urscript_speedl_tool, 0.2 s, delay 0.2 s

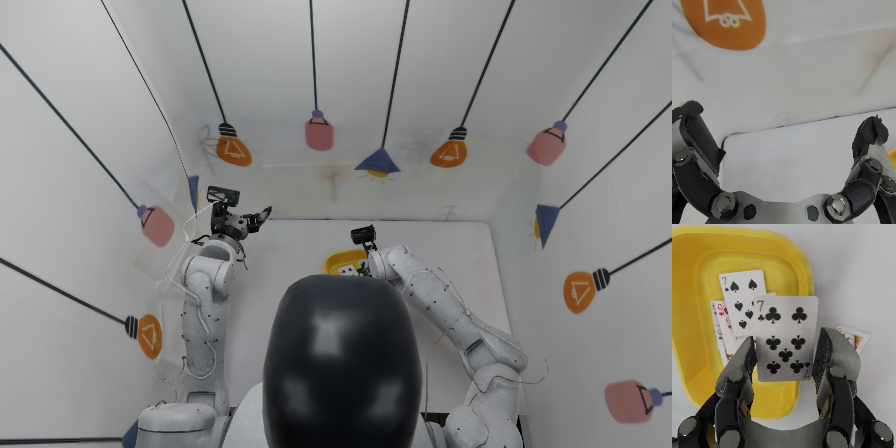R 112 1133 444, -13 94 31, 96 4 29, 55. L -230 894 537, 18 29 94, 98 1 -19, 120. Camera 1228, 1 88 47, 100 -1 0

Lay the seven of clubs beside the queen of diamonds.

speedl(in_tool([-0.104, 0.253, -0.027, -0.38, 0.13, 0.38]), a=5) # right
rq_move(155) # right
speedl(in_tool([0.000, 0.000, 0.000, 0.00, 0.00, 0.00]), a=5) # left
rq_move(0) # left
